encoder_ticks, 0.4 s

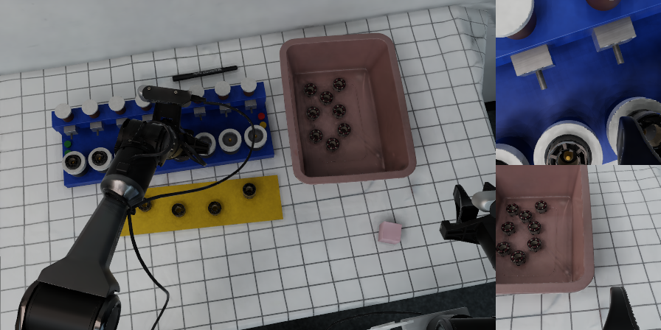R joints -10 32 -32 3 39 -4, 209 -330 234, 82 -12 -56, -13 -99 1, 37. L joints -25 116 -89 1 46 -5, 439 103 89, 33 -14 -94, -38 -93 0, 24. Camera 99 40 953, 29 -6 -95, -21 -98 0
1934,2413,1684,2084,2488,2007,37,1768,3365,1036,2064,2575,1996,24

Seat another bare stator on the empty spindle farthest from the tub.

1934,2413,1684,2084,2488,2007,38,1769,3376,1031,2060,2587,1998,14
